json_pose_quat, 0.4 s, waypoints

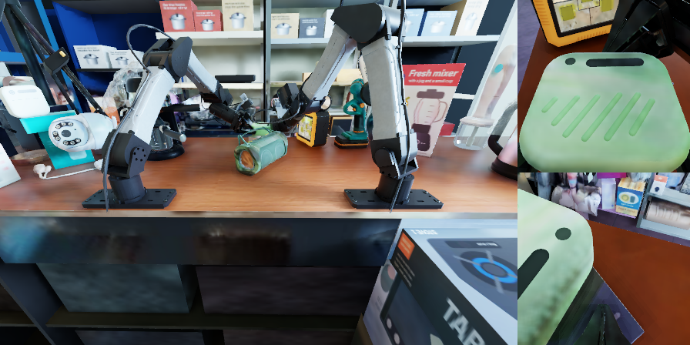R 430 -67 49, 76 28 -59, 35 -94 0, 0. L 443 29 69, -7 -88 -47, -100 7 0, 90. Camera -418 -10 279, 90 2 -43, 2 -100 -1
{"right": {"position": [0.430, -0.067, 0.049], "rotation": [0.082, -0.876, -0.158, -0.448], "gripper": 0.000}, "left": {"position": [0.443, 0.029, 0.069], "rotation": [0.379, 0.583, -0.627, 0.350], "gripper": 0.090}}

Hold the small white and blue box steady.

{"right": {"position": [0.427, -0.071, 0.036], "rotation": [0.075, -0.885, -0.156, -0.432]}, "left": {"position": [0.442, 0.029, 0.067], "rotation": [0.385, 0.583, -0.624, 0.351], "gripper": 0.098}}
